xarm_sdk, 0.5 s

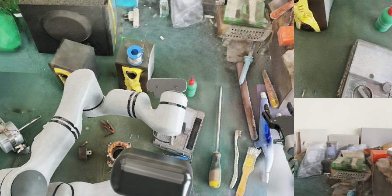R 425 -325 158, 93 26 -27, 28 -96 2, 64. L 303 -23 126, 25 0 -97, 17 -98 4, 46. Camera -89 -41 1106, 44 10 -89, 22 -98 0
right.set_servo_cartesian([424.7, -324.6, 157.5, 175.5, -74.3, 20.4])
right.set_gripper_position(850)
left.set_servo_cartesian([303.3, -23.0, 126.1, 177.3, -14.4, 10.6])
left.set_gripper_position(614)

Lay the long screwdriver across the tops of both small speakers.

left.set_servo_cartesian([258.4, -150.1, 114.6, 168.2, -1.8, 4.3])
left.set_gripper_position(632)
